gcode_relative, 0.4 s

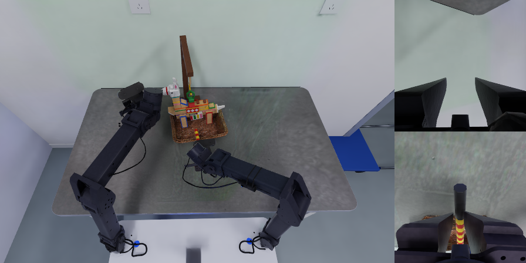R 300 -50 126, 49 8 -87, -15 99 0, 14. L 497 227 336, 80 51 -32, -54 84 -1, 37. Camera -92 -8 955, 56 -2 -83, -3 -100 1

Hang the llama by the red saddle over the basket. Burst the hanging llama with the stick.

T1 G91 G1 X0.0 Y0.0 Z0.0 A0.0 B0.0 C0.0 S0.0
T2 G91 G1 X5.6 Y10.3 Z-6.5 A0.0 B0.0 C1.1 S38.1
